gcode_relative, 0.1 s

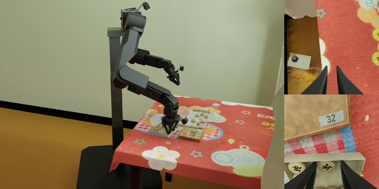R 292 -481 19, -1 0 -100, -68 -73 0, 41. L 472 104 111, 47 -31 -83, -54 -84 0, 16. Base. Camera -50 -1969 797, 11 93 -34, 99 -12 0

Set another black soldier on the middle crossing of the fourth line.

T1 G91 G1 X0.0 Y0.6 Z-0.3 A0.1 B-0.1 C0.2 S42.7
